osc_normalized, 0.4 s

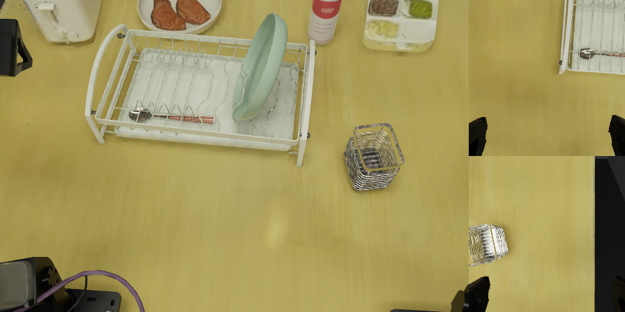R 271 -359 301, 44 -1 -90, -1 -100 1, 90. L 274 360 310, 46 1 -89, 0 -100 -1, 90. Camera -78 -4 708, 48 6 -87, 7 -100 -4

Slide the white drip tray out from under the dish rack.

[-0.004, 0.125, -0.050, 0.027, -0.012, 0.119, 0.33, -0.015, -0.158, -0.167, 0.205, -0.081, -0.225, -0.75]
